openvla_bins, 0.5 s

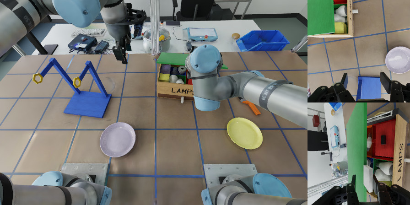R 181 -190 668, 12 -23 97, -9 97 24, 36. L -112 -195 568, 5 44 89, -15 89 -43, 70. Camera 750, -2 -55 -83

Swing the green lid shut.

127 146 141 134 128 128 106 128 128 128 128 128 128 205
